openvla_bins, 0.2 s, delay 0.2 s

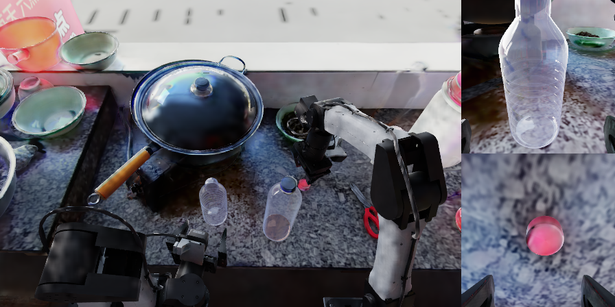R 218 55 857, -3 61 79, 35 75 -56, 62. L -64 191 731, 24 -72 65, 97 17 -17, 97. Camera 791, -1 -61 -80

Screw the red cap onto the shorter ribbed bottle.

129 128 128 129 128 127 160 128 128 128 127 127 128 254
